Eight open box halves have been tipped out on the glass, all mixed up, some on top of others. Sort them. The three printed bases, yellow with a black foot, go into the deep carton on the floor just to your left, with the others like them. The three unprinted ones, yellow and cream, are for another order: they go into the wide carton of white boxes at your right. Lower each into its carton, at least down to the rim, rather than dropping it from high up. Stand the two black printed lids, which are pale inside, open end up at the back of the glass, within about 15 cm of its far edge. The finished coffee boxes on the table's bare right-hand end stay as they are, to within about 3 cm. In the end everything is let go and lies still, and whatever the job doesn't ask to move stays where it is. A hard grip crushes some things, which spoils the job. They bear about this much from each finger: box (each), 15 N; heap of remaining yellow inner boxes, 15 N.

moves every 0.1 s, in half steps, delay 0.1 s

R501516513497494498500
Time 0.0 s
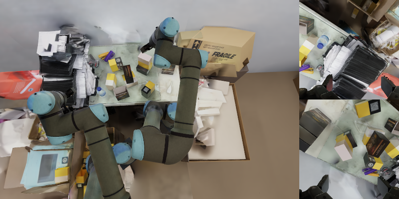C570 R502693409473588538418501442088 L389691328471588538421501439087

R504558545490480493500
R503616583480460487500
R499666603473446482500
R495690595472440484500
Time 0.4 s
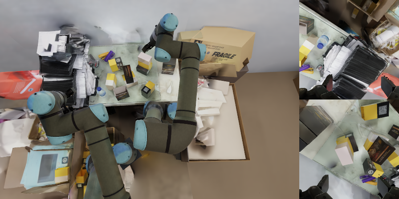C570 R502706419473592527429499430088 L389691328471588538421501439087

R492678571476446489500
R492626541483460493500
R495560518492482497500
R499514504
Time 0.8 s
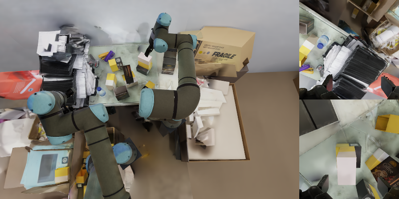C570 R501735431474597505453492412088 L389691328471588538421501439087

hold
hold
hold
R497514505
R487550516
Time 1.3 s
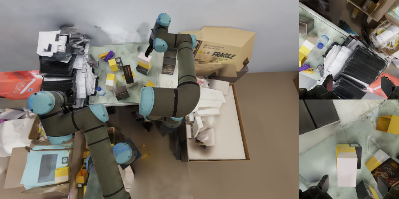C570 R501736431474597505453492412088 L389691328471588538421501439087

R476594525
R469620525
R469618518
R477586509
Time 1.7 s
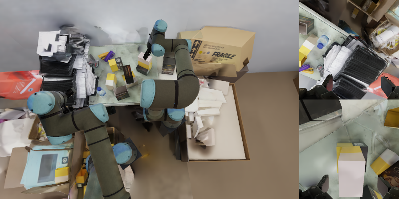C570 R497752435474596505453492412088 L389691328471588538421501439087

R489542502
R497510501
hold
hold
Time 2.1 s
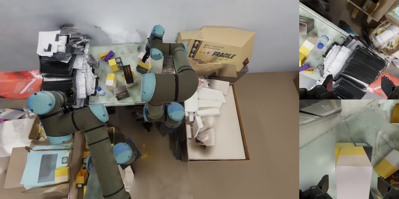C570 R494760436474597505453492412088 L389691328471588538421501439087

hold
R500500500499500502470
R500500500499500502470
R502500501500500500471
R501500503500500500488
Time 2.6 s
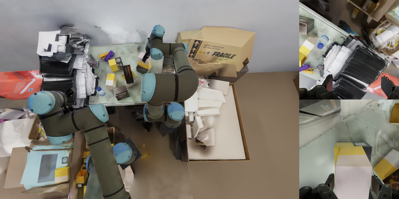C570 R494760436474596505453492412064 L389691328471588538421501439087

hold
hold
hold
hold
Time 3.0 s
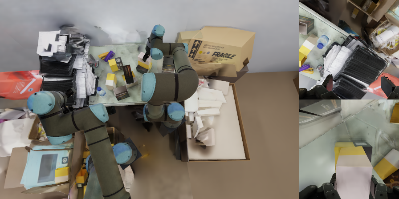C570 R494760436474596505453492412058 L389691328471588538421501439087

R507488500500502500500
R527458503500506500500
R553414504501512498500
R576376497501516498500
R586356482503518499500
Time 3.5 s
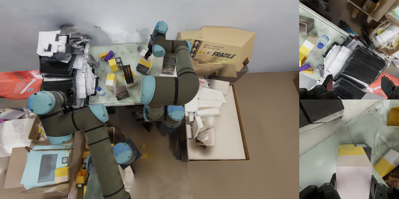C570 R501750436474596506449492414058 L389691328471588538421501439087

R585352470502518501500
R572362459502516501500
R556388458500514500500
R535426468501508498500
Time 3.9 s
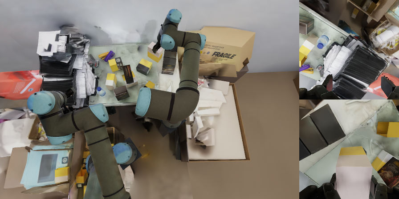C570 R515725430475596509440492420058 L389691328471588538421501439087

R514468485
R502490497
hold
hold
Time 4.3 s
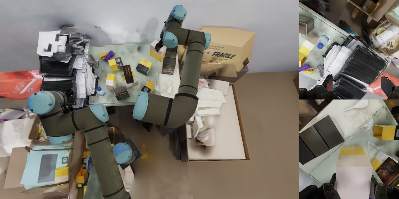C570 R518718428476597510438493422058 L389691328471588538421501439087

hold
R506502502502502501500
R526506512502508501500
R556516525500516500500
R587526536500526500500
R619536540498534499500
R650544541500540500500
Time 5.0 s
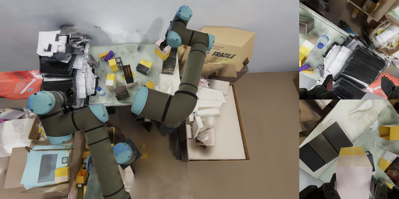C570 R530721432477596513429493429058 L389691328471588538421501439087

R677550537498546499500
R703558523501552498500
R724562506499558497500
R743568480501562498500
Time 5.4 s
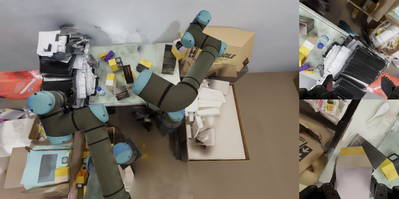C570 R563730438483597519412494454058 L389691328471588538421501439087

R752572453498566499500
R755576421498568499500
R753578392498570499500
R746580360501572498500
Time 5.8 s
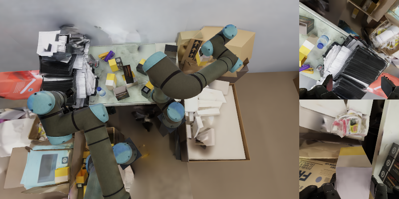C570 R615745425495597524400495499058 L389691328471588538421501439087

R731582331499572497500
R709580307499572497500
R683578288498570499500
R653576275500568500500
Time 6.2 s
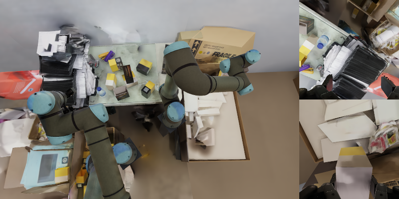C570 R650757396507597524408497539058 L389691328471588538421501439087

R625574271500564500500
R596568274498560499500
R570562281498558499500
R548556297498552499500
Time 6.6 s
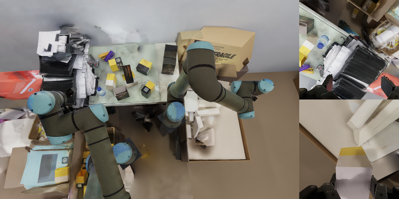C570 R672770355516597519431498572058 L389691328471588538421501439087

R527552317500546500500
R513544346500538500500
R503536375500532500500
R498526408500524500500
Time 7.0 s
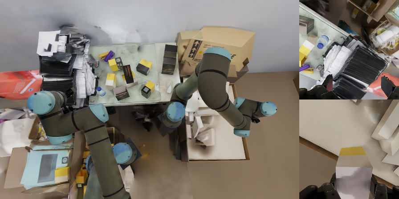C570 R678778322521597513454498589058 L389691328471588538421501439087

R497516443500514500500
R497508476
R499504494
hold
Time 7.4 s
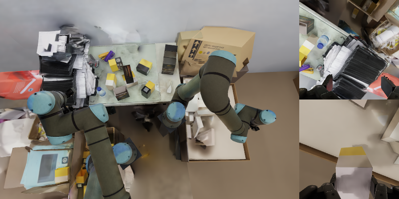C570 R677781313523597511461499592058 L389691328471588538421501439087

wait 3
R500518471500506500500
R495562399498524499500
R476614314498544499500
R447646268498558499500
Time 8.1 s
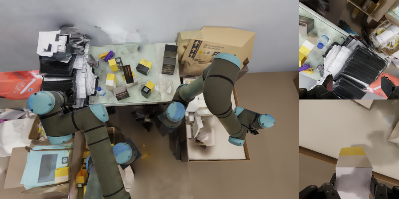C570 R677788302524597508469499595058 L389691328471588538421501439087

R426638286500556500500
R434598353500540500500
R465546434500518500500
R488512485
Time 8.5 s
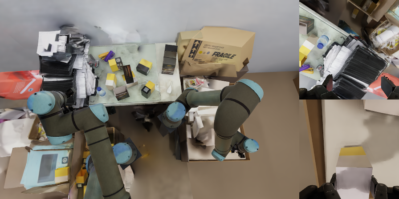C570 R666809268526597500499500600058 L389691328471588538421501439087

hold
hold
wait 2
R500500500500500500530
R500500500500500500530
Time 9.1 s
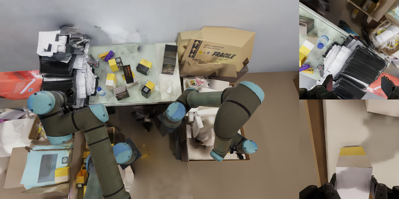C570 R665810267526597500500500600059 L389691328471588538421501439087

R500500500500500500529
R500500500500500500516
hold
hold
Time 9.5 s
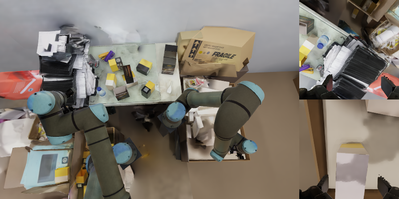C570 R665810267526597500500500600088 L389691328471588538421501439087

hold
R501488498
R501454491
R498406482
R494362477
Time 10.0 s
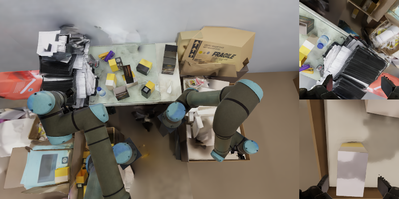C570 R665805266526597500500500600088 L389691328471588538421501439087

R483332482
R471318493
R458320506
R453340517
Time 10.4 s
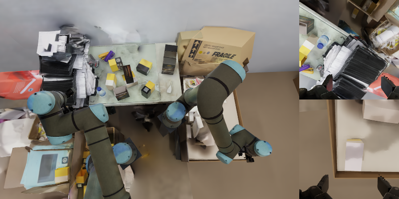C570 R661776264526597500500500600088 L389691328471588538421501439087

R457372522
R470418516
R486464507
R497492501
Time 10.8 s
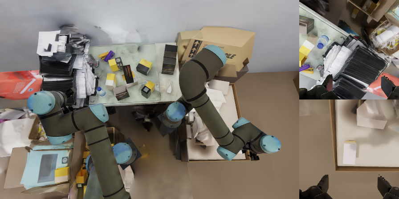C570 R654755267526597500500500600088 L389691328471588538421501439087

hold
hold
hold
L500500500500500500460
L500500500500500500460
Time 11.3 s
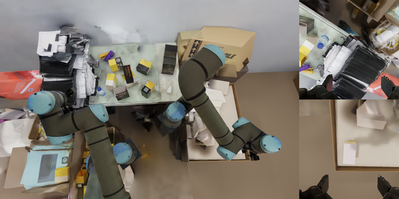C570 R654754267526597500500500600088 L389691328471588538421501439087

L500500500500500500460
L500500500500500500460
L500500500500500500468
L500500500500500500478
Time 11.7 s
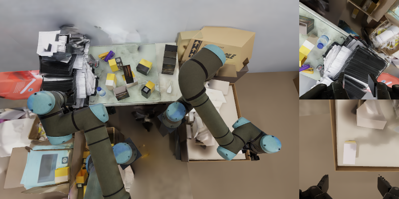C570 R654754267526597500500500600088 L389691328471588538421501439042

L500500500500500500488
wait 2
L503502509498502499500
L511508534492508497500
L526516570484520495500
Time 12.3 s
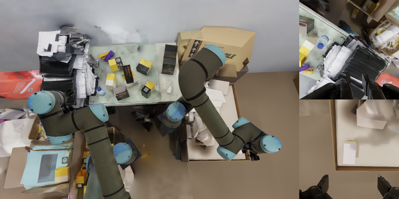C570 R654754267526597500500500600088 L390692329472588538421501439024

L545526606477530495500
L568540636470538495500
L594556660464546493500
L620570675457552493500
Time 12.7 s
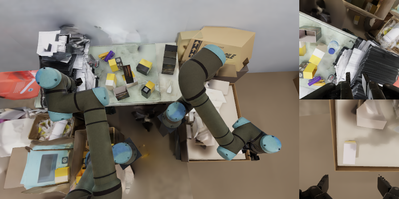C570 R654754267526597500500500600088 L401698352483595526409495460024

L649586677454556494500
L680604674452560497500
L703622660451562499500
L722634639450562500500
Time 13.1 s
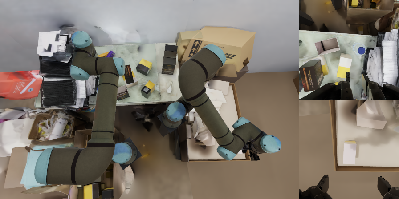C570 R654754267526597500500500600088 L427714380491599504401491493024

L732642610448560502500
L735648580452556504500
L726648553455552506500
L709644525460548507500
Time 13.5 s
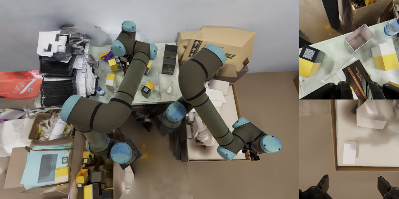C570 R654754267526597500500500600088 L469740399486596477406494532024

L681630505464542507500
L650610491471534507500
L611584487478524507500
L567552489487516506500
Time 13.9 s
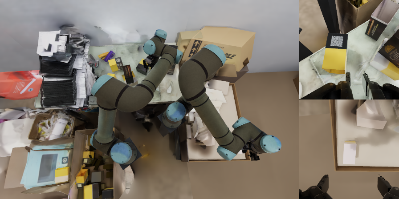C570 R654754267526597500500500600088 L503764400472588461418499557024

L528524494494506501500
L506506499
hold
hold
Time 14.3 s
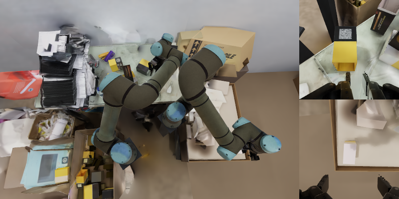C570 R654754267526597500500500600088 L506767400471587460420500560024

hold
L493526493
L474586474496500495500
L455638449494498494500
L455626449494498494500
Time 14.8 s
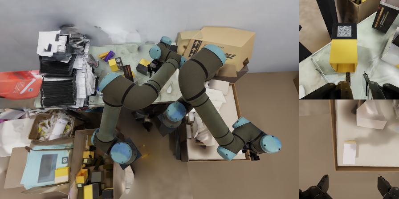C570 R654754267526597500500500600088 L504776397472587459420502559024

L475570469
L494520491
hold
hold
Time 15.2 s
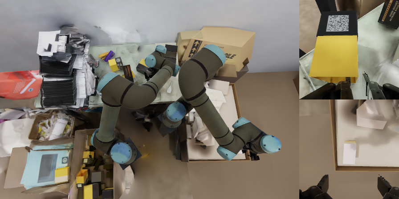C570 R654754267526597500500500600088 L499788392474587457419505559024

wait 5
L500500500500500500475
L500500500500500500475
L500500500500500500475
L500500500500500500490
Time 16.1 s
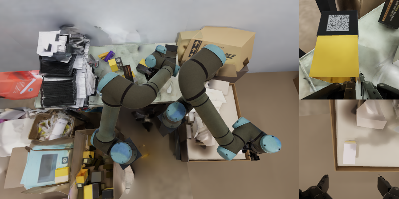C570 R654754267526597500500500600088 L499788392474587457419505559005

hold
hold
L488486497498498499500
L456448483499496494498
